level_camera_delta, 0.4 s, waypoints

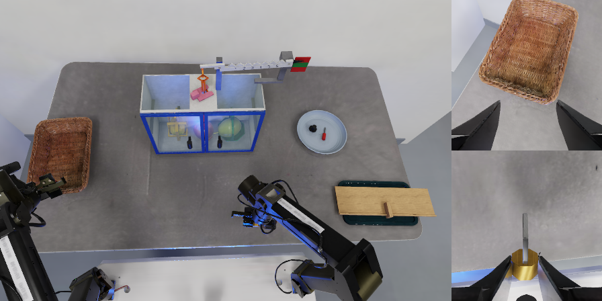R 143 926 172, -1 100 -8, 99 0 -10, 24. L -460 752 232, -28 78 56, 89 0 45, 53. Camera 1002, 4 91 42, 100 -5 0

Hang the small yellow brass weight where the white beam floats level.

R489396599556495496476 L500500500500500500499
